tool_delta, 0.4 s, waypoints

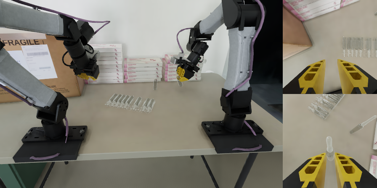R 193 318 757, -51 84 -17, -36 -2 93, 17. L -220 276 666, 10 89 44, 97 0 -23, 28. Camera 411, 0 47 88, 100 0 0

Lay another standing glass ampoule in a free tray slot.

R576479563518462465485 L475422447497497506501
